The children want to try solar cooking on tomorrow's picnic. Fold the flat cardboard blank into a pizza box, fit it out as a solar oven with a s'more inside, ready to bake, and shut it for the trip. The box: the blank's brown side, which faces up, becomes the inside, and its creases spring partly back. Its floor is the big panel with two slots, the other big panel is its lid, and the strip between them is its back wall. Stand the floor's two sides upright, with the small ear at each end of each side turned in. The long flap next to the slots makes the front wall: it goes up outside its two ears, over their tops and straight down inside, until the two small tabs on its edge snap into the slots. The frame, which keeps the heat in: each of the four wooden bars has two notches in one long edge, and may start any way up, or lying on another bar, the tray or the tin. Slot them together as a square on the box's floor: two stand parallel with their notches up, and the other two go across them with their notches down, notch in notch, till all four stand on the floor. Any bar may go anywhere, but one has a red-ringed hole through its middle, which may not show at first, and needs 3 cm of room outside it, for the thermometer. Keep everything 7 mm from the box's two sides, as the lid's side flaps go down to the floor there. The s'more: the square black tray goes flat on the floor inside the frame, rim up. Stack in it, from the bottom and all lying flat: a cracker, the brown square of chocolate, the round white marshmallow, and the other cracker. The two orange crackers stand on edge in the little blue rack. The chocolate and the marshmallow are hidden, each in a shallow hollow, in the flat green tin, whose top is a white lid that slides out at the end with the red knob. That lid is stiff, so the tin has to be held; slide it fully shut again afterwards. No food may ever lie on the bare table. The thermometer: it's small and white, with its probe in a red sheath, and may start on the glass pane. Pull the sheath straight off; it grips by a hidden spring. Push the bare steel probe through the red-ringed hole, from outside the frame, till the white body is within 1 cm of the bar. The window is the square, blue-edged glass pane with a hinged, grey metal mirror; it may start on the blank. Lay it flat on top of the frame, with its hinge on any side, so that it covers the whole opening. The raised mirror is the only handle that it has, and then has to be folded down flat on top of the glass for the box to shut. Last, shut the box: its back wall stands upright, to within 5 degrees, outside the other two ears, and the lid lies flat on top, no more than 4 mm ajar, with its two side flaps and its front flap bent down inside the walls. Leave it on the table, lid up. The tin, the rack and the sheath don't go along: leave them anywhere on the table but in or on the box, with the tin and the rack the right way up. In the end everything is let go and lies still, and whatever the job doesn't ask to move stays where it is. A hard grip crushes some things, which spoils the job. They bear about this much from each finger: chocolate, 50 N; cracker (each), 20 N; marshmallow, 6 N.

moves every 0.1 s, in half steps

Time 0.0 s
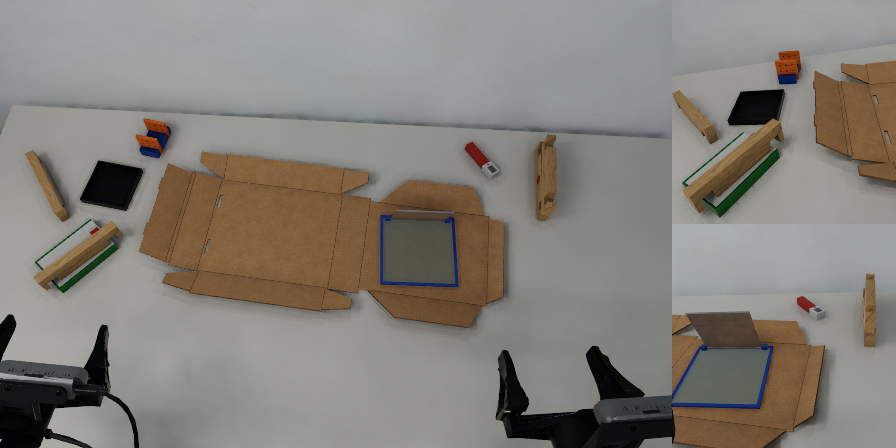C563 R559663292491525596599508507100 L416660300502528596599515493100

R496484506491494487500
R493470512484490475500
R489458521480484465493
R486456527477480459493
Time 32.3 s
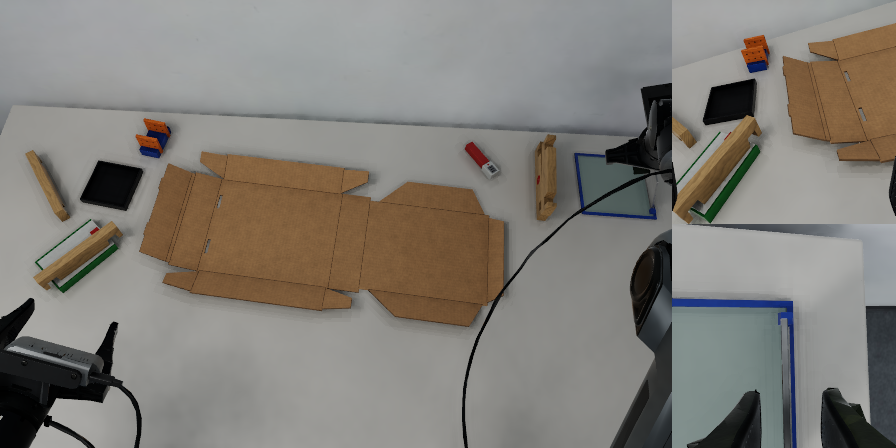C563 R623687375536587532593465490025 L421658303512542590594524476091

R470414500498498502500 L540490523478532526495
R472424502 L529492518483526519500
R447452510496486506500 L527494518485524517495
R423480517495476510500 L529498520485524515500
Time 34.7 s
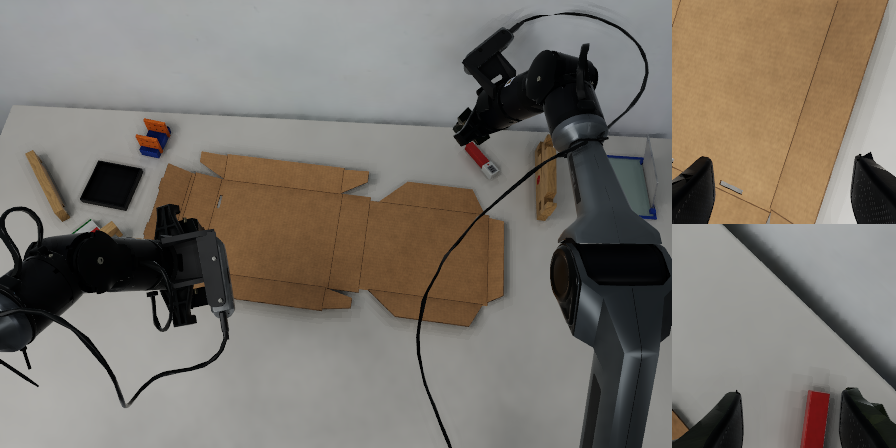C563 R548682389473588539574493567042 L460673325539585535517530406059

R393510485501466514505 L556542504486532507500
R395508483501466514500 L554544502488532507500
R395510481501466516500 L556546500488532507492
R394510479503466516500 L556550498488534507492
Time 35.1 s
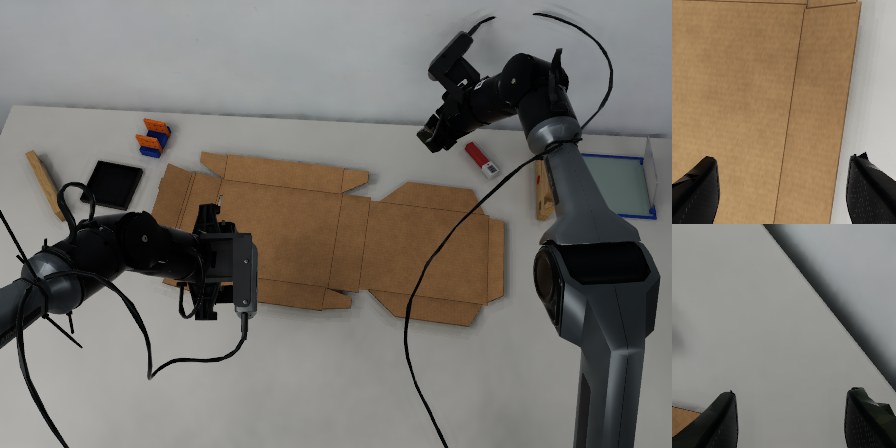C563 R535682387462585536564496577045 L467679326539589524502526403055

R396508479503466516500 L554550496488532507500
R396510477503466516506 L538532494490522503500
R396514477503466516506 L522516493494512500500
R398512477503466514500 L512504493496506498500
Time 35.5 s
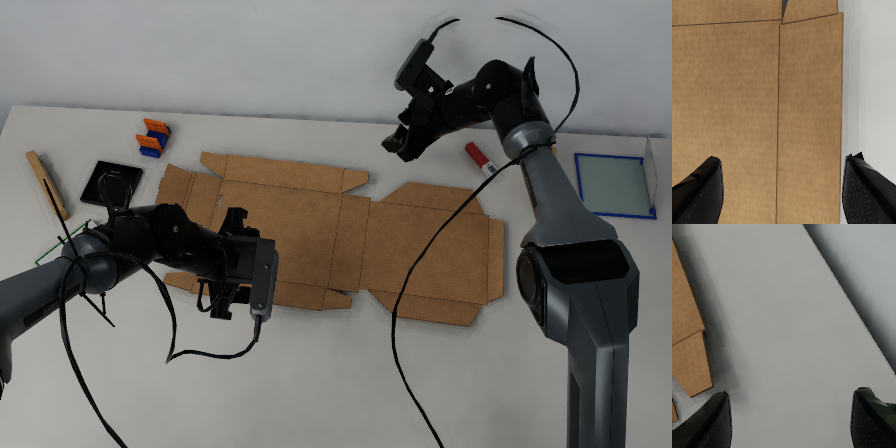C563 R519683385449580530549498587051 L473686326539591516489522403052

R398512475503466514500 L510500493
R400514469501464514500 L510500495
R406516466499466514500 L510500495
R430514471499474510500 L508500495
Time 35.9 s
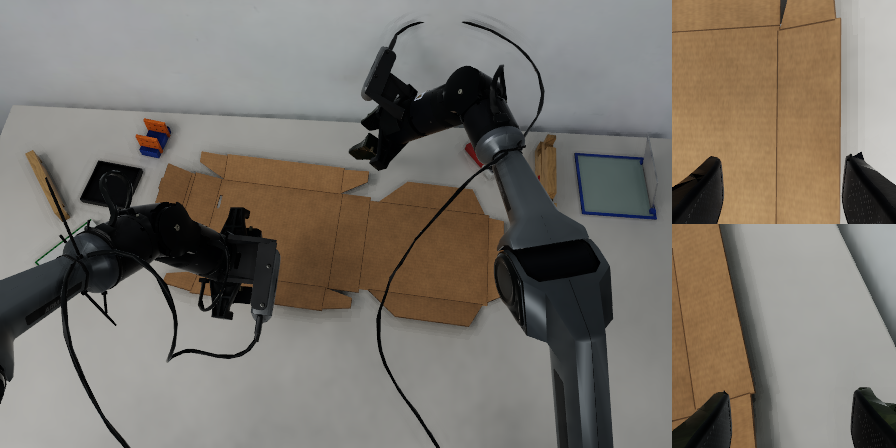C563 R507685383441577525537498593051 L474686326540590515488522403052

R440512472499476510505 L504500496
R446510471499478508505
R448508473499480508500
R452508473497482508500
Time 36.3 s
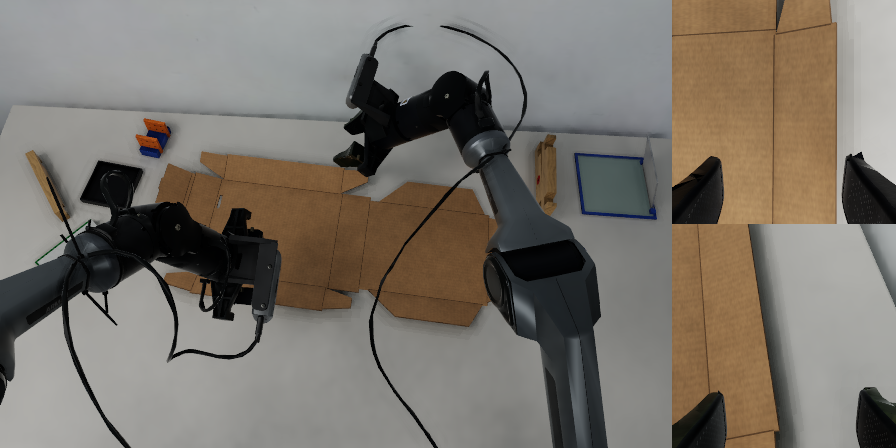C563 R500687381436574521528498596055 L474686326540590514488521403052

R456508473496482506500
R462506474496484506500
R464506476496486506500
R464506476498486506500
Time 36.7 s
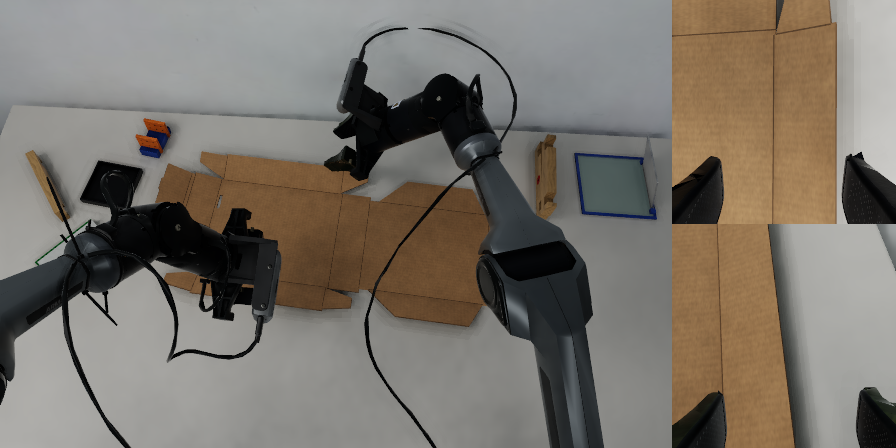C563 R496688380434573518524498597055 L474686326540590514488521403052

R464506476498486506500
R468506478498486506500
R475506480496488504500
R479504481496492504500
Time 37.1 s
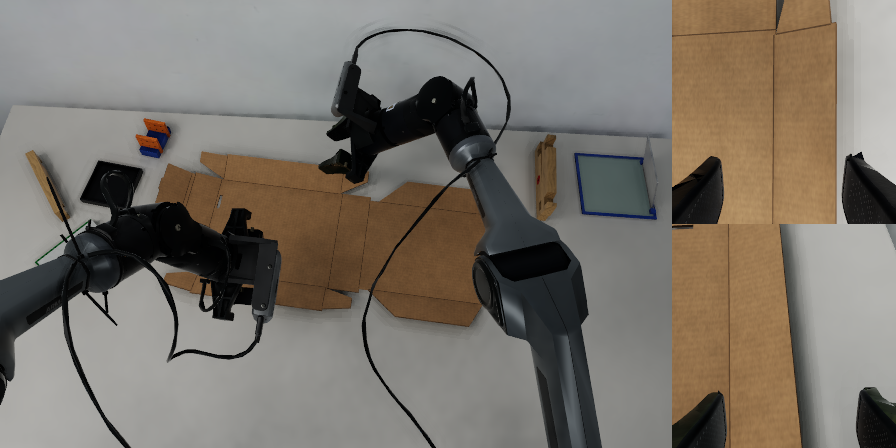C563 R494688379432572516521497598055 L474686326540590514488521403052

R481502481496492502500
R483502483496492502500
R483500481494492502500
R483500483496494502500
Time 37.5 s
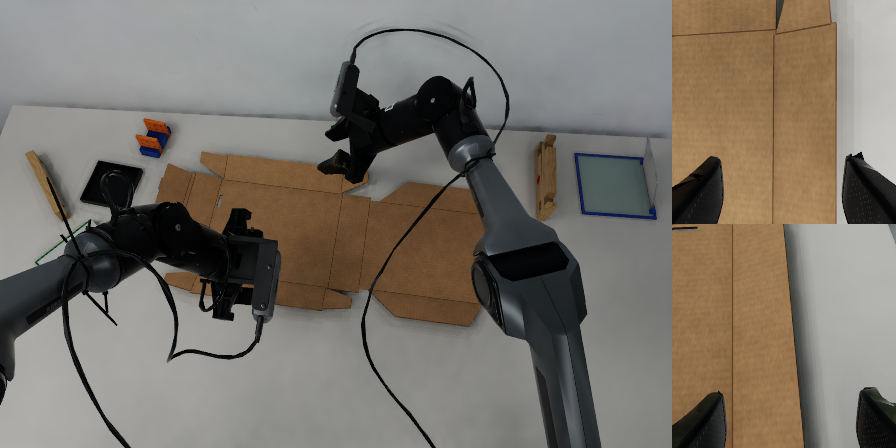C563 R493688379432572516520497598055 L474686326540590514488521403052

R487502485496494502500
R491502489
R496502494
hold
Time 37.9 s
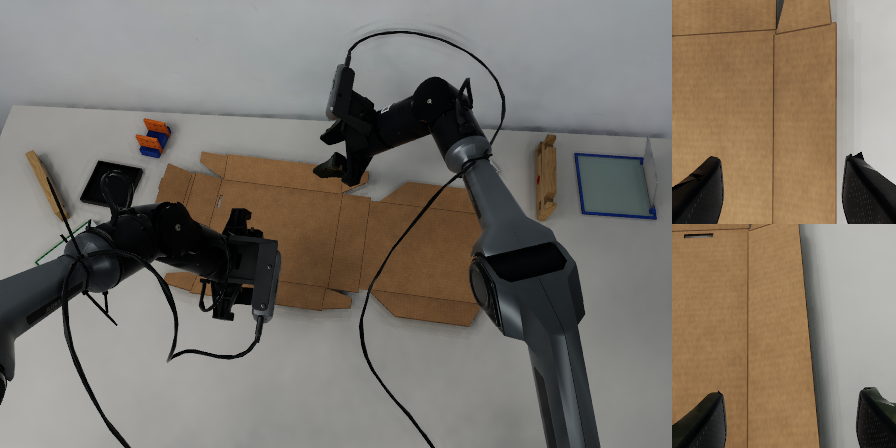C563 R492688377431571513518499598055 L474686326540590514488521403052

hold
hold
hold
hold
R500518500500498500500 L500524500
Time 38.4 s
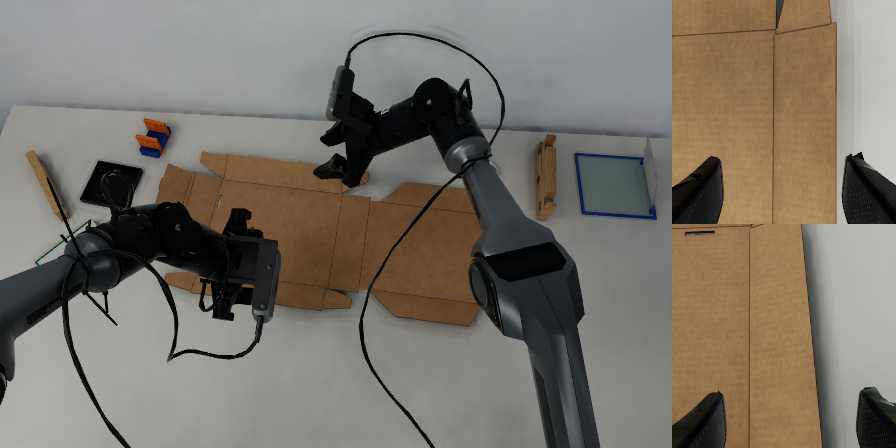C563 R491689377431571513517500598055 L474686326540590514488521403052

R498536500498498502500 L502546498
R496552500496496502500 L500564498
R496560500 L498572496
R500550502 L496556498
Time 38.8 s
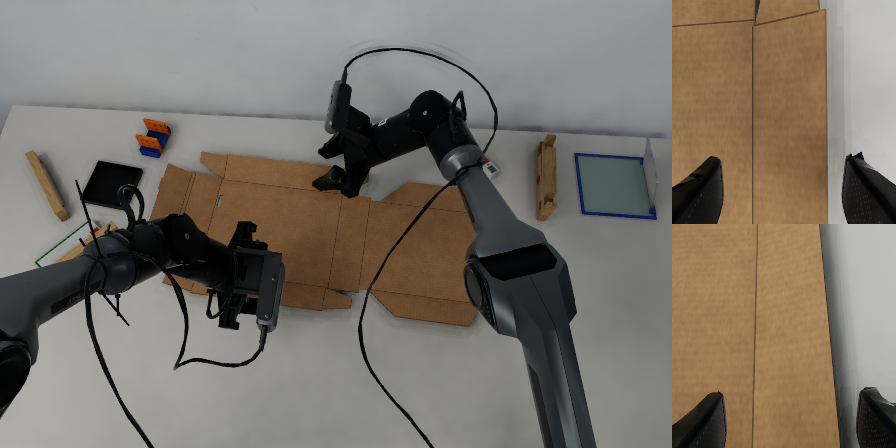C563 R491697376430571509514502599055 L475695325541590512487519403052

R500534506 L496540500
R502524506 L496530500
R503522508 L496528500
R502518502 L494522504
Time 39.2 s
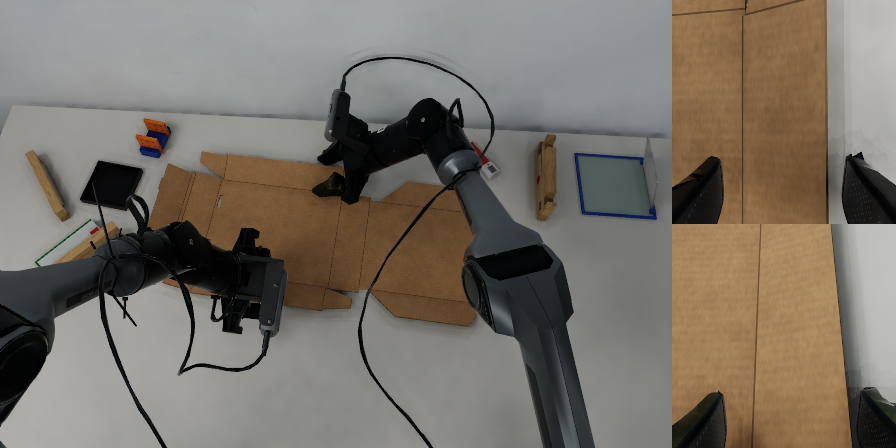C563 R490700375430570508513502599055 L475699325541590513487520403052

R502514494 L495514510
R501508488 L495508516
R497492490 L498502524
R498488494 L495500520
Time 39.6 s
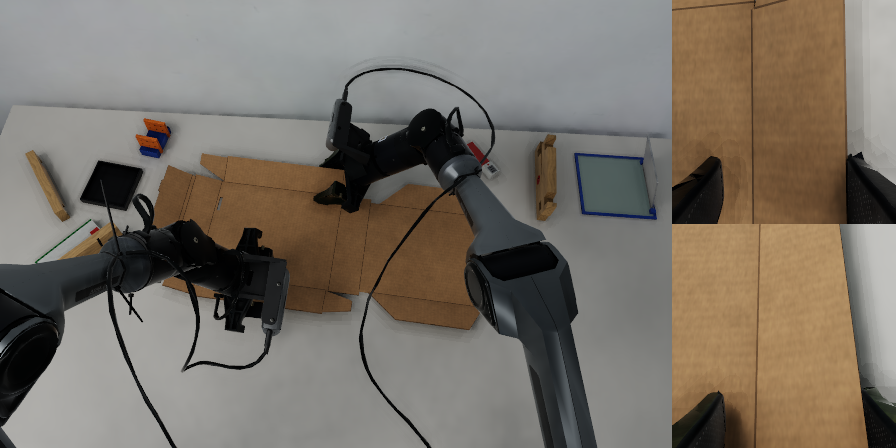C563 R491704374430571509515503599055 L476701326541590512486520403052

R496488496 L495498516
R493482492 L495492520
R493476488 L496484526
R493470480 L496476532502494502500
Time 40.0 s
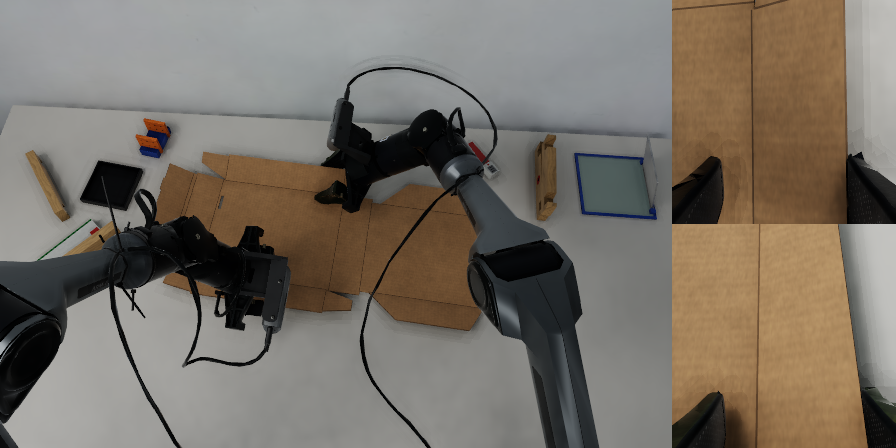C563 R492702373430571511517502599055 L476701327540591510485518403052

R490468475 L496472536504494502500
R488470477500496502490 L497472538504494500500
R487472479498496500490 L497474540506494500500
R486478477498496500485 L497478540506494500500
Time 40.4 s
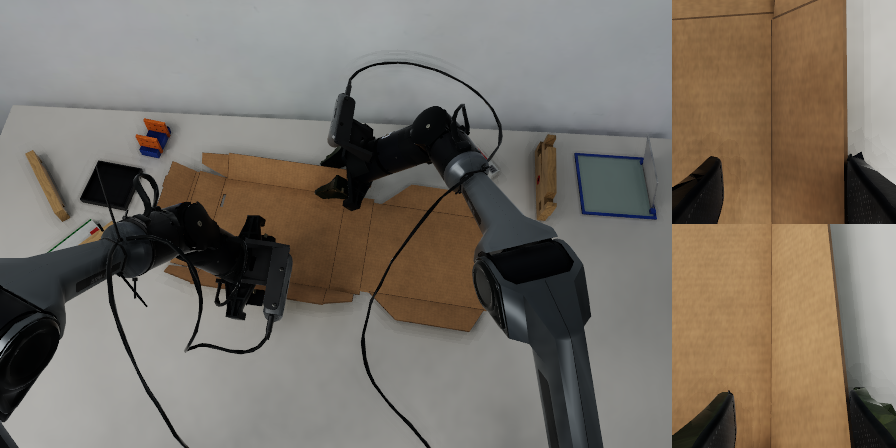C563 R492698372430570512517500599044 L477697329540591509484517403052

R486482471496496500489 L495482538506494500500
R488488469496496500485 L494488530506494500500
R488494471496496500489 L492492525506494500500
R489502479496496500484 L491496521506494502500
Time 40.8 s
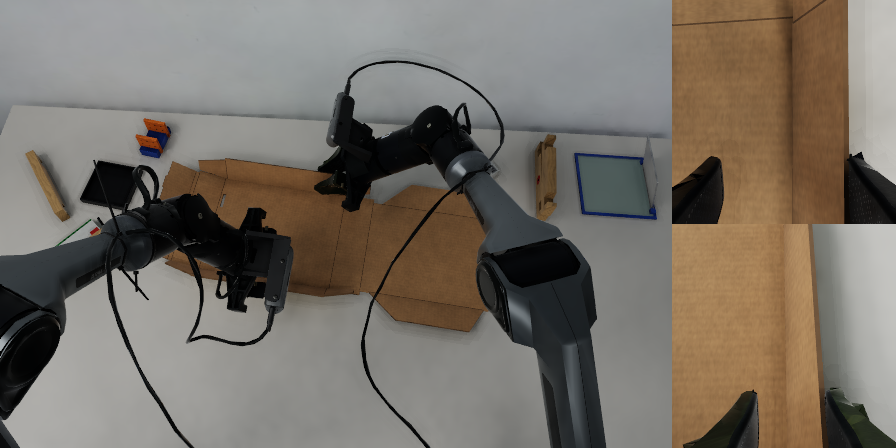C563 R491695370429570512517500599025 L477696331540591510485517403052

R489510487498496498488 L491496521504494502500
R491514491498496498495 L491496521504494500500
R491514491 L493496518506494500500
R491514491 L493496514504496500500
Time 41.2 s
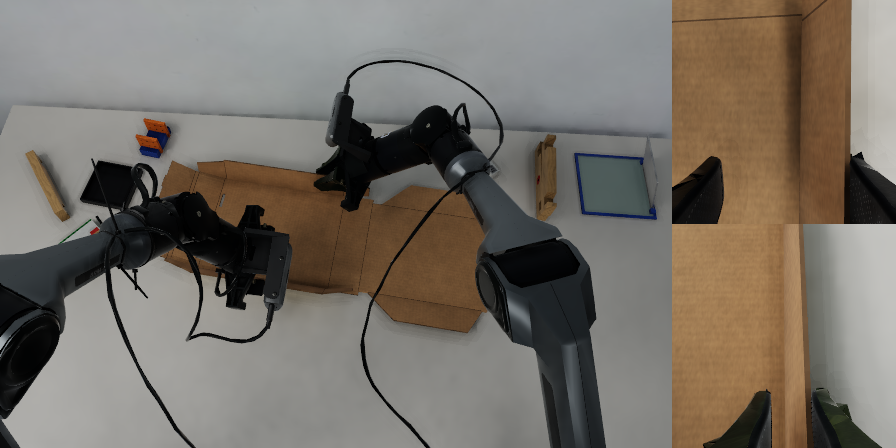C563 R491695371429570512517500599017 L476696332540591511485518403052

R494512494496496498492 L497498512
R496510500496496498492 L499498508
R498510500496496498500 L498498506
R500510494494498498492
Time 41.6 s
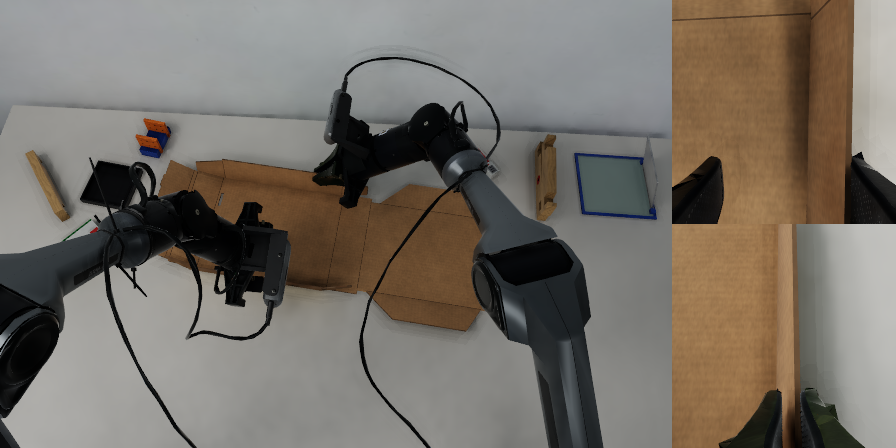C563 R490696372429569512516499599006 L476696333540591513487519403052

R499510490494498496492
R501510490496498496500
R502512494 L502502494
R502512494 L502502496
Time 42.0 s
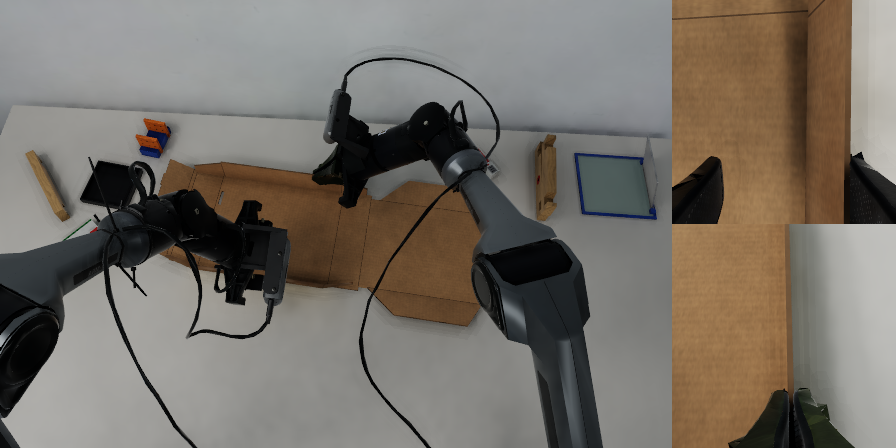C563 R490696372429569511516501599003 L476695334540591513487520403052

R502510494 L502502496
R502510494 L502502496
R502510494 L502500496
R502508494 L500502496
R502508496
R502508496
R502506496
R502506496
R502506496
R500506496
R500506496
R500506496
R500504496
R500504496
R500504496
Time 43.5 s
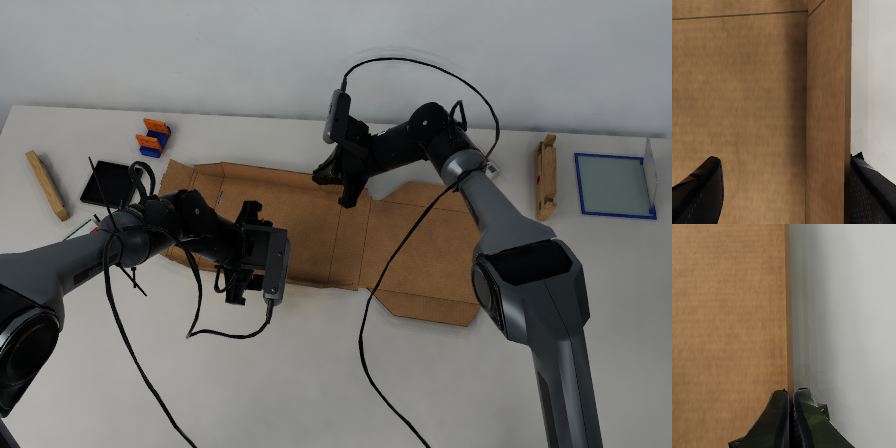C563 R490696372429570511516501599003 L476695334540591513487520403052

R500502498 L497476480
R500500498 L494452464
R500500500 L491440458
R500498500 L492430470498488498495
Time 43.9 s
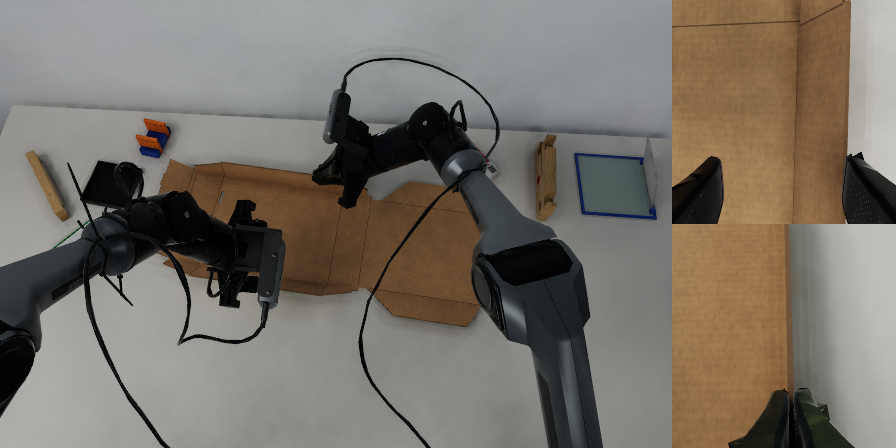C563 R490696372429570511516501599003 L475689331540590515489521403050

R500494500500500500498 L491430483496478498495
R511496485 L488452501492466497492
R522498470 L487472517492460495494
R530498464502496500498 L488486531494456494491
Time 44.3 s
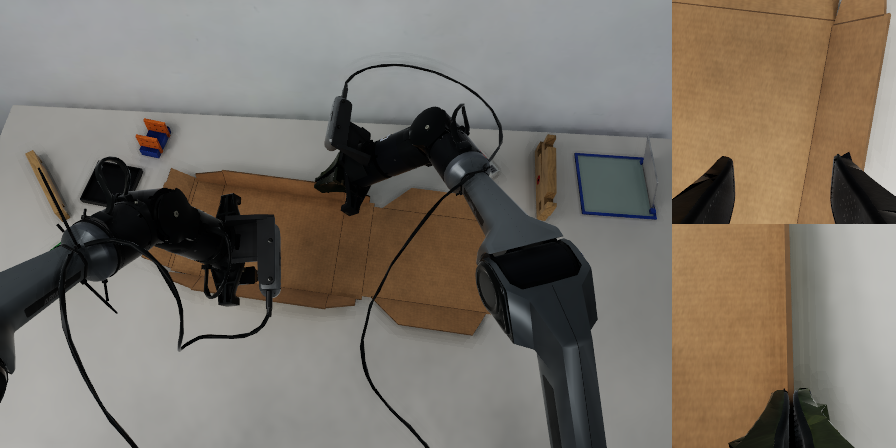C563 R491696367430571509514502599003 L473683331539591517507516402040

R534498468 L487492539496454494493
R538498469 L485494543496452494491
R540498473504502504498 L485496547498452494494
R545500477504504504498 L485498549496452494491
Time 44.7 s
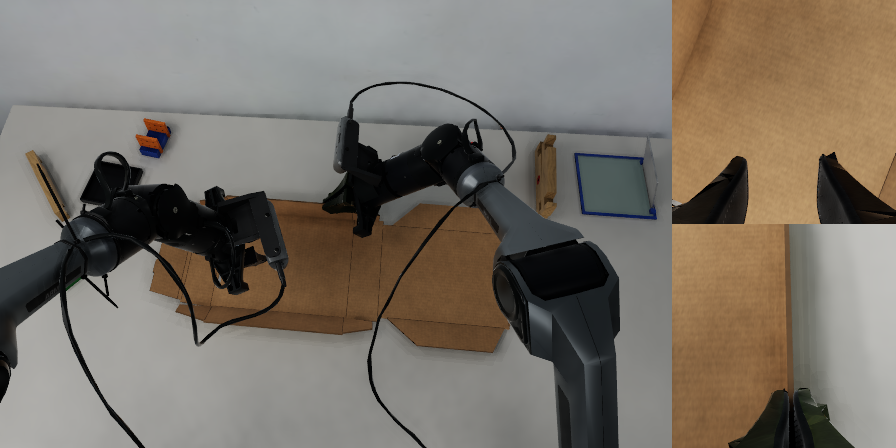C563 R494696359430571505510502600003 L471683335536590522529512405030

R545500479504504502498 L485500549495452492493
R547498481504506502498 L485500549497450492491
R547498483504506502498 L483500549498450494494
R547498483506506502498 L485498549498452494491
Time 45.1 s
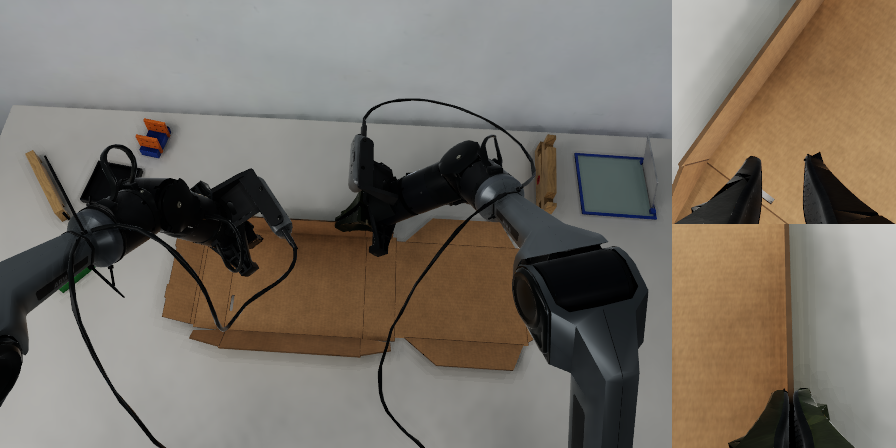C563 R499696350429570502507503600003 L468684342531591528557506418017

R547498485506508502498 L485496547498454494493
R538498499506508502498 L488496535500466496500
R534498504506510500498 L490496533500470496500
R532496506506510500498 L492496531500474496500
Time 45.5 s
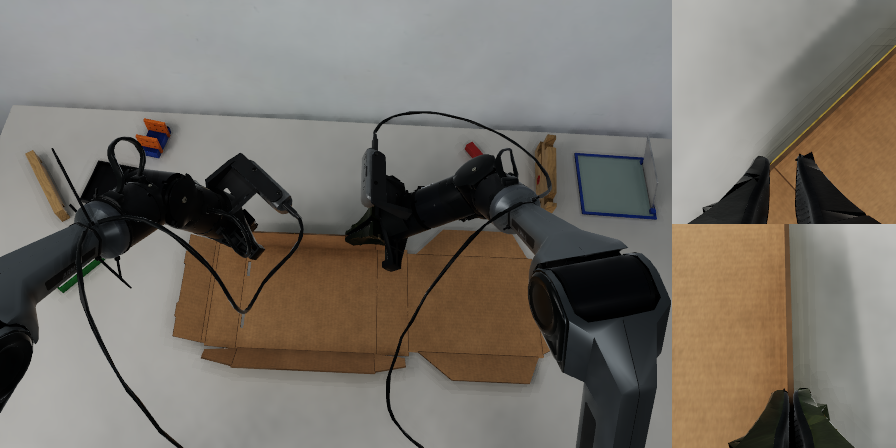C563 R503696345429570501505503600003 L466685346527591531571503429012

R534498506506510500498 L492494533502474496500
R531498510506510500498 L492494529502478496500
R525498516506510500498 L492494527502480496488
R522496523506510500498 L494494528502478498488
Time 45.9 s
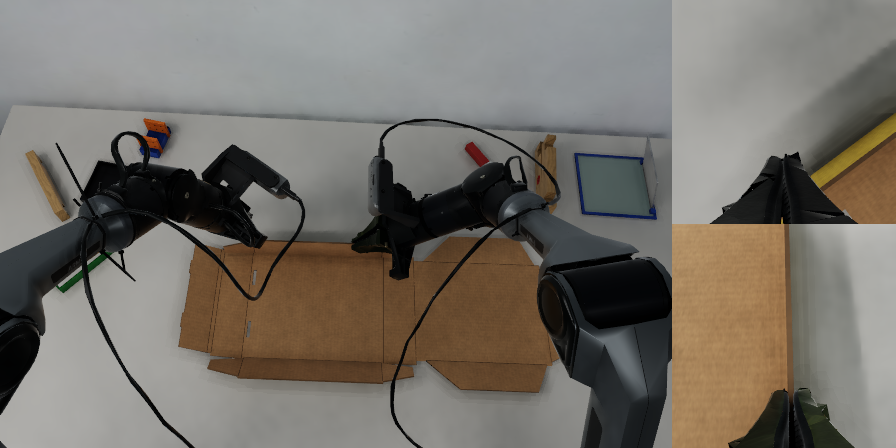C563 R505696341429570501504503600003 L464686350525591533580500440001

R518496527506512500498 L494494528502478498500
R518496527506512500498 L494494528502478498500
R518496527506512500498 L494494524502482498500
R518496529506512500498 L497492516502488498500
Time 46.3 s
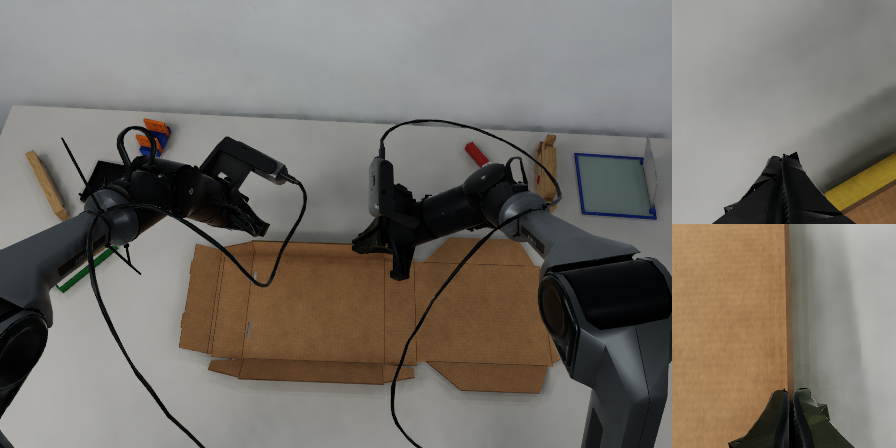C563 R505696341429570501504503600003 L463686353522591535586499449000

R518496529506512500498 L499492512
R518496529506512500498 L499492508
R516498527506510500498 L501492508
R514496523504508500498 L501494508
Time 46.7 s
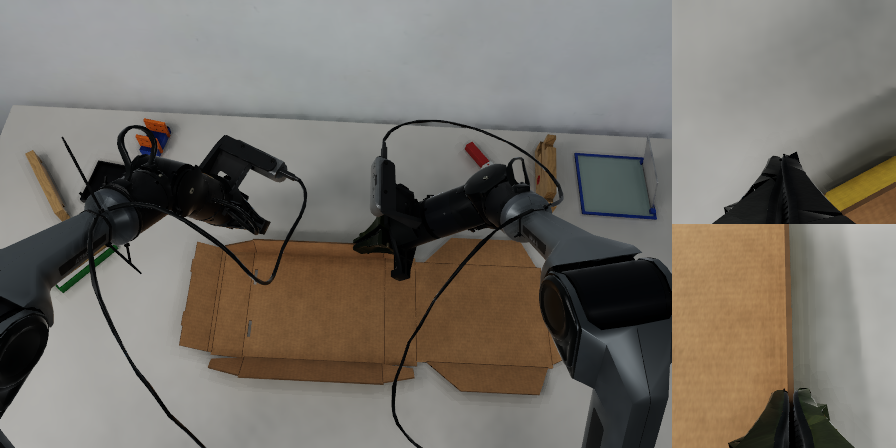C563 R506696341428570501505503600003 L463686353521591535587499451000

R512496523504506500498 L501494508
R512496523504506500498 L500494506
R512496523506508500498 L500496504
R512496525506508500498
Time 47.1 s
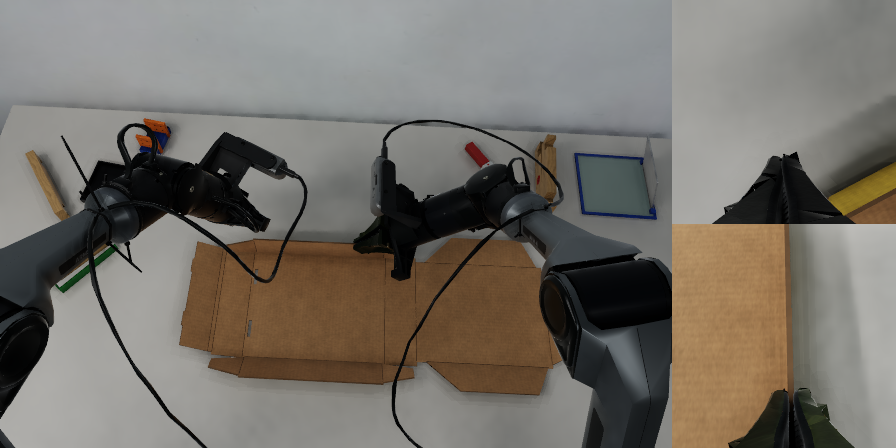C563 R506696341428570502506503600003 L463685354521591536587499451000

R512498525506508500498
R509496519504506500498
R507496518504504500498
R507496518504504500498
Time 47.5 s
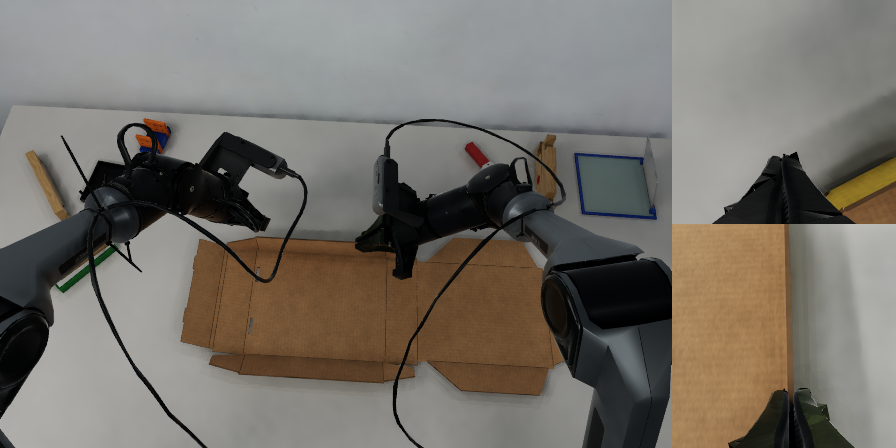C563 R507696342428570502507503600003 L463685354521591536587499451000

R505496518504504500498
R503498514
R501498512
R499498510
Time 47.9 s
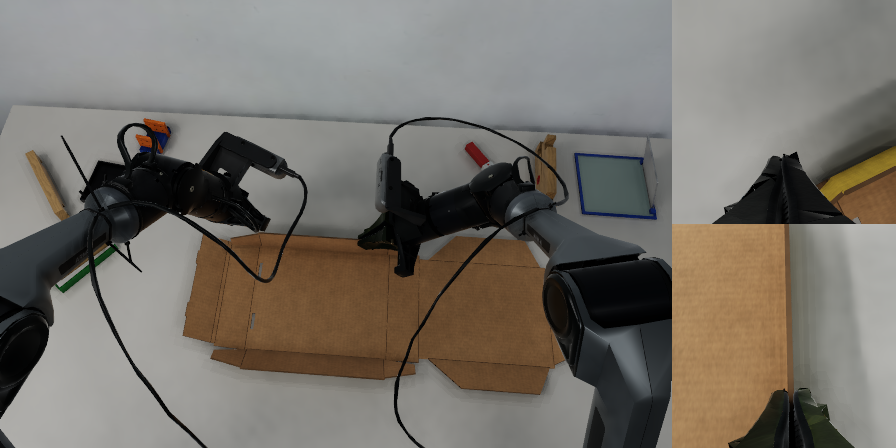C563 R508696343429570504508503600003 L463685354521591536587499451000

R498498506
R498498504
R498498504
R498498504 L496528496
L493556490
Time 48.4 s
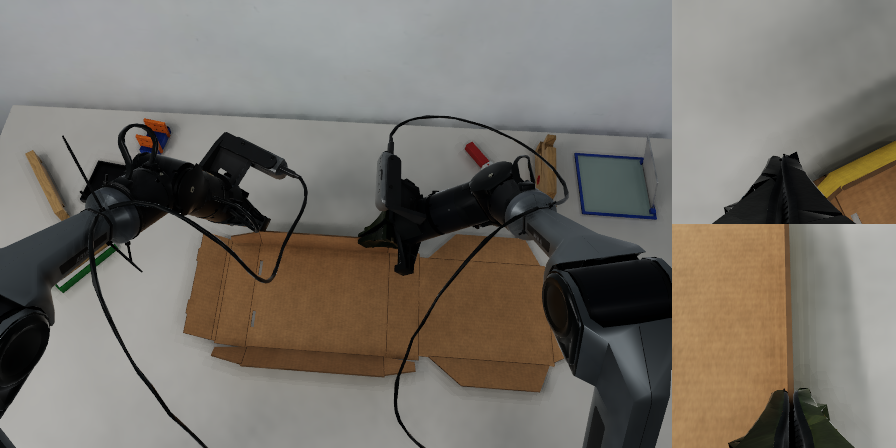C563 R508696344429570504508502600003 L463686354521591536587500451000

L493566480
L494564470
L499536460
L503514452
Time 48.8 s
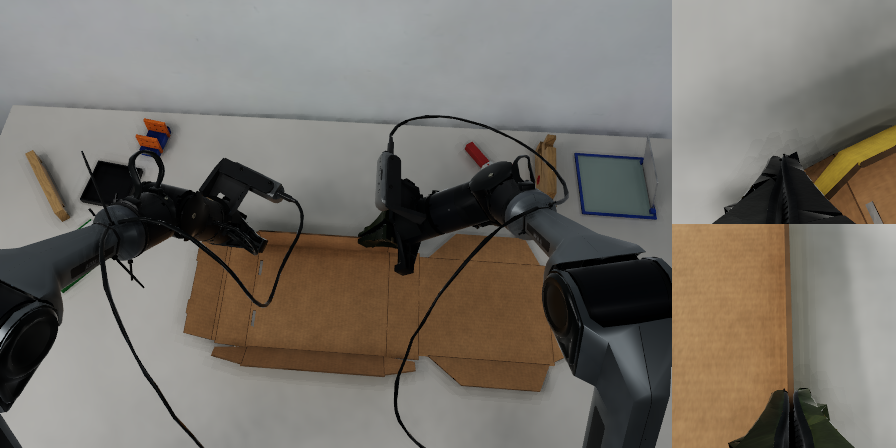C563 R508696344429570504508502600003 L461696349520591536588500452000

L510502443
L512498439
L497466430502504500514
L481436423502504500506
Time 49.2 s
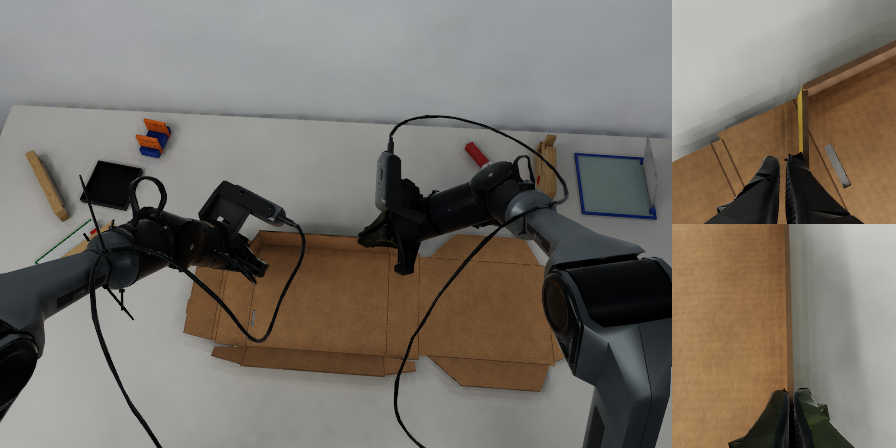C563 R508696344429570504508502600003 L462695341520591536587500451004

L465442420500514498515
L455466419498524498512
L455490429496530500508
L453500429496532500520
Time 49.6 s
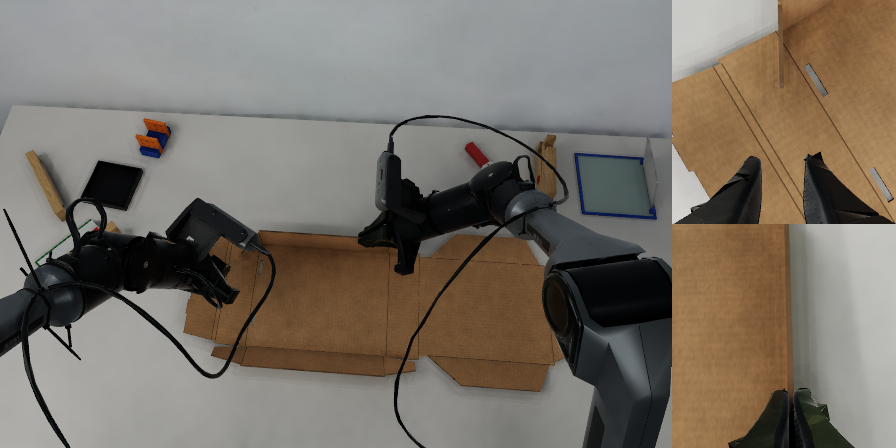C563 R508696344429570504508502600003 L455686329526591533581499441024

L451500427496536498520
L458502437496532498509
L460502435496534498520
L455500431498536496519
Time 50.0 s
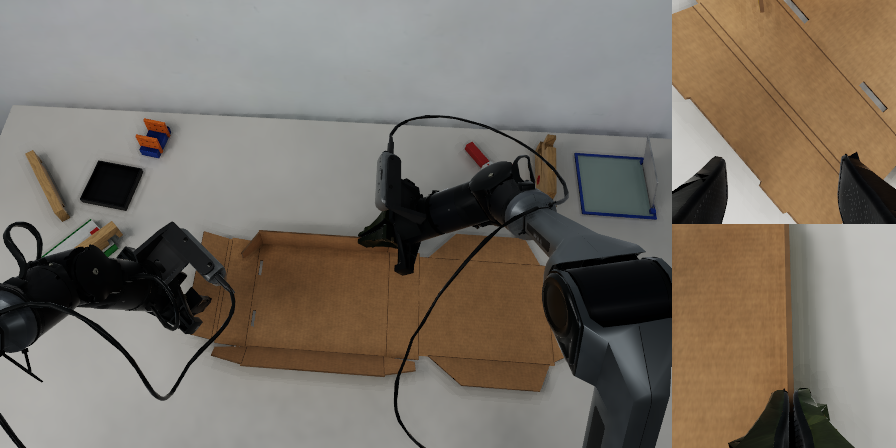C563 R508696344429570504508502600003 L448686321531591528571497430048

L462500434498532496509
L470516436498532496512
L476532441496528496512
L485528455498522498506
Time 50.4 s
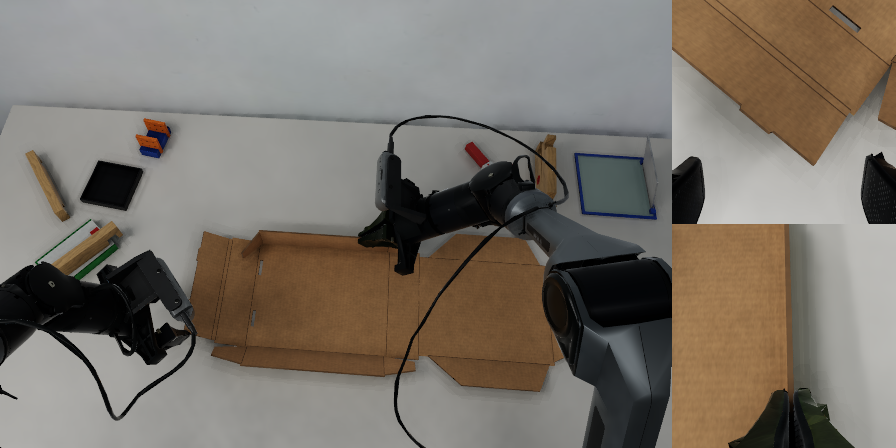C563 R508696344429570504508502600003 L441688312536591522557497418068

L498534472498512498500
L507540484
L507544488
L505532492
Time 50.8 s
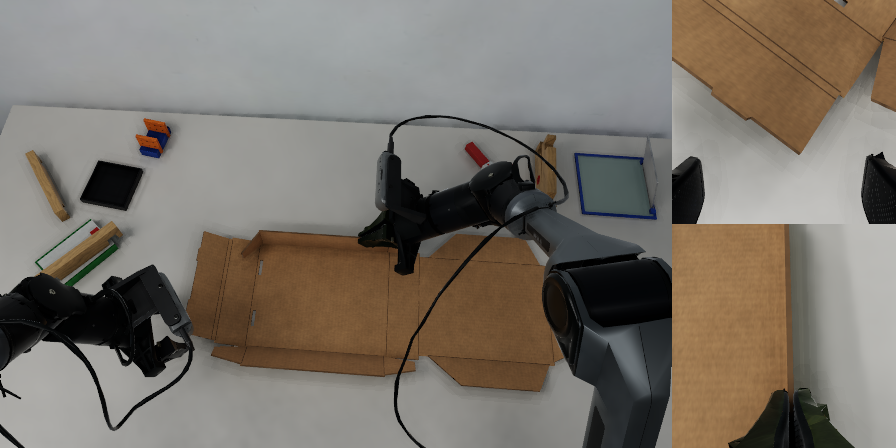C563 R508696344429570504508502600003 L441693310538590520554496416068

L505528492
L505528490
L505528488
L505526488
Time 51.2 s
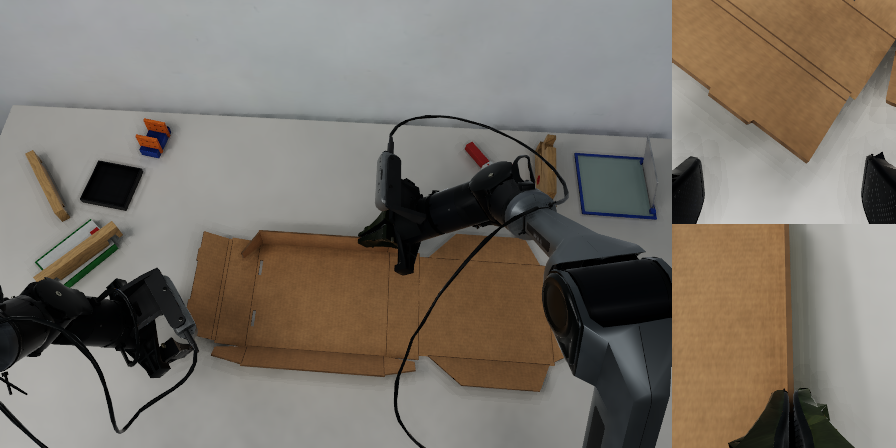C563 R508696344429570504508502600003 L442696310538590521555496416068

L505526488
L505526488
L505524488
L503518488
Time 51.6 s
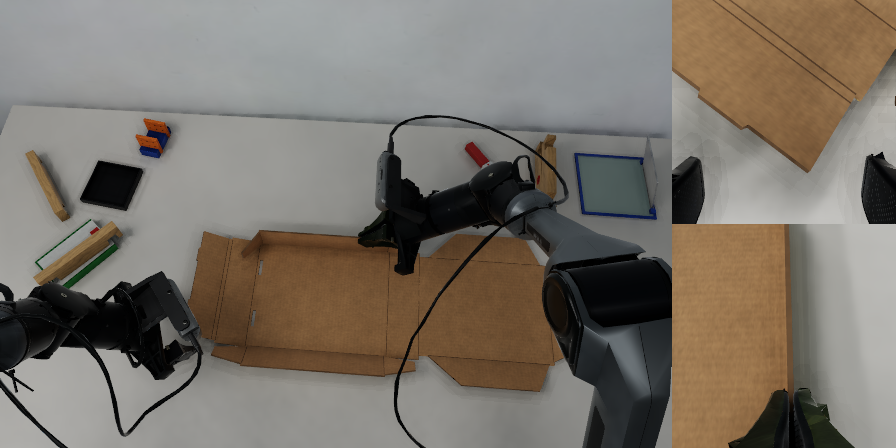C563 R508696344429570504508502600003 L442699310538590521555496416068

L503512486
L501510486
L501510486
L501508486
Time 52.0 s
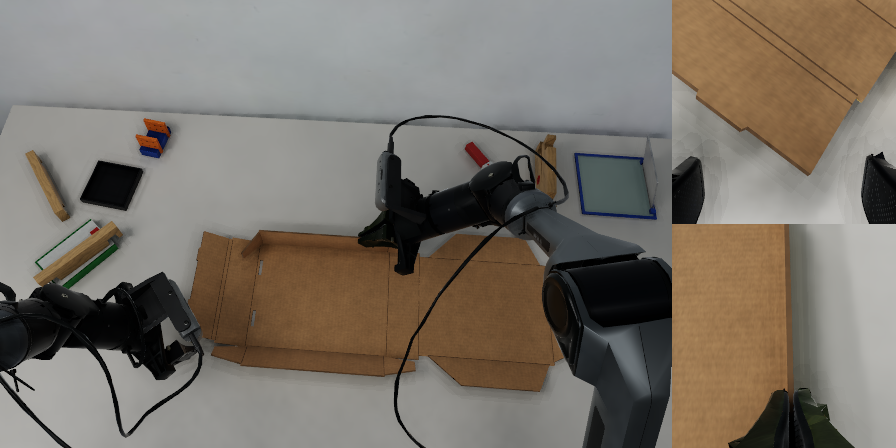C563 R508696344429570504508502600003 L442699310538590521555496416068

L501508486
L501506488
L501504492
L500502496
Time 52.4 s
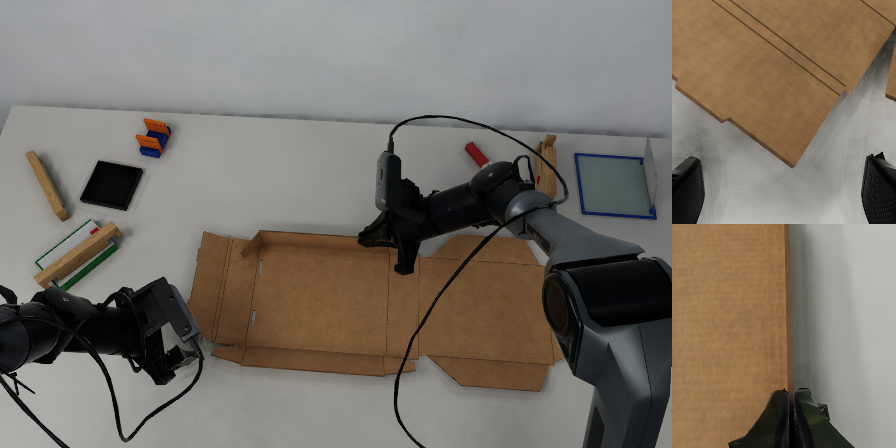C563 R508696344429570505508502600003 L443700309538591519554495416068

hold
hold
hold
L516498501500508500500
L532496502502516500500
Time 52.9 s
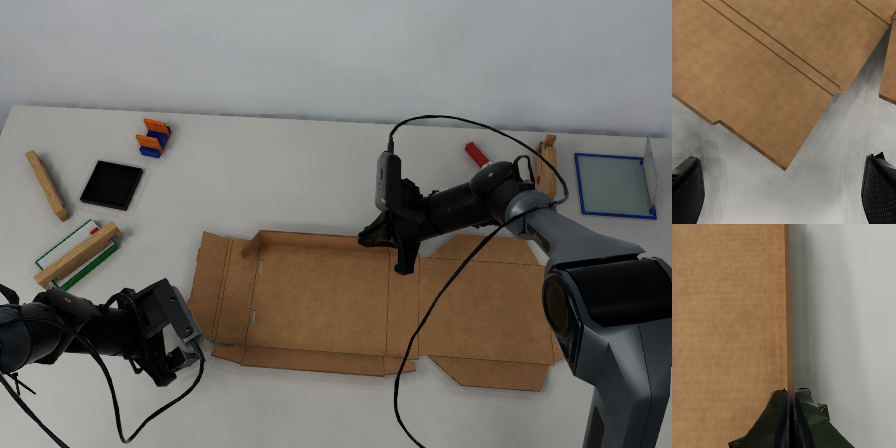C563 R508696344429570505508502600003 L444701308538591518552495415068

L542492503502520500494
L545488511504520500494
L545480513502514500500
L545474513500508500500
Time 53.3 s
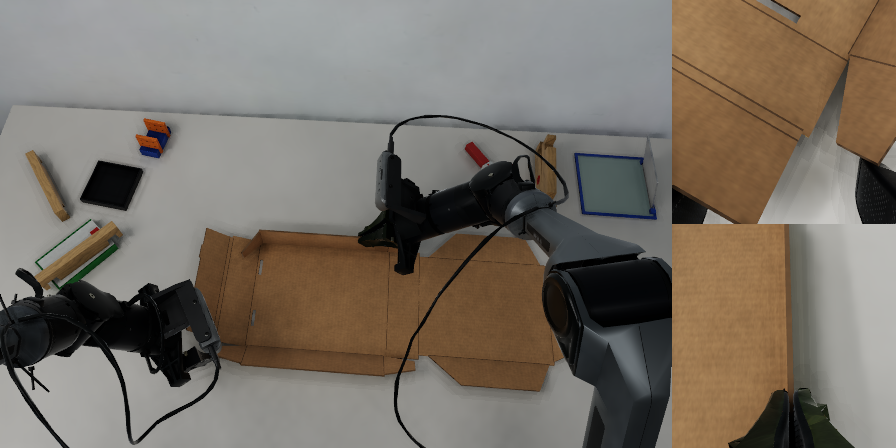C563 R508696344429570505508502600003 L450700308539591515544496410063

L545470513494508496500
L545466511489510493500
L538472501489510493500
L531480490492508495500
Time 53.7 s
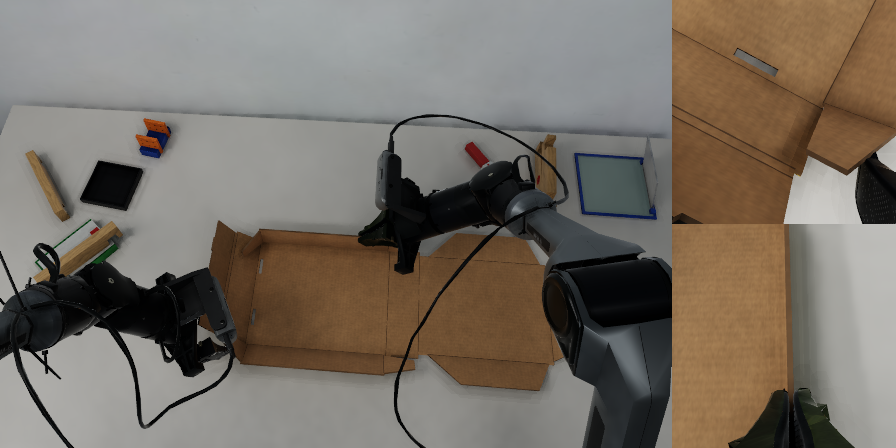C563 R508696344429570505508501600003 L456696309541591509540491409063

L517494477498502498510
L504504468502496500510
L500508466506486504516
L498510474508478505512
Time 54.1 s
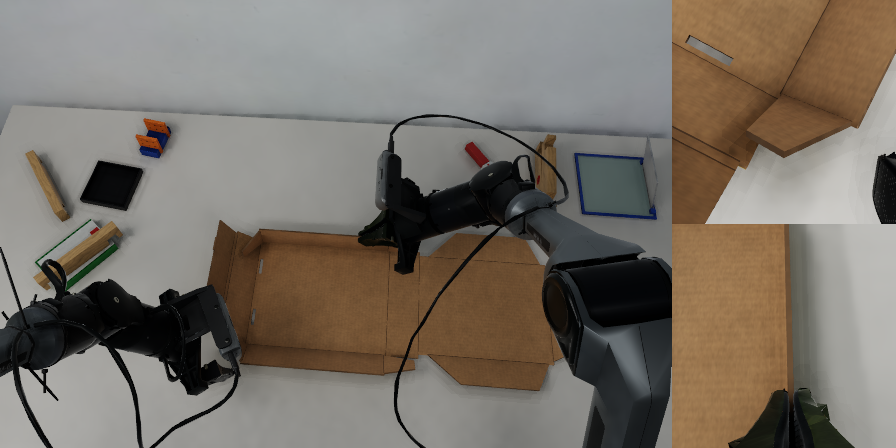C563 R508696344429570505508501600003 L457698303540591509541491409080

L505506490507464508513
L510504501503454508508
L514502507501448508511
L514502507501450510508
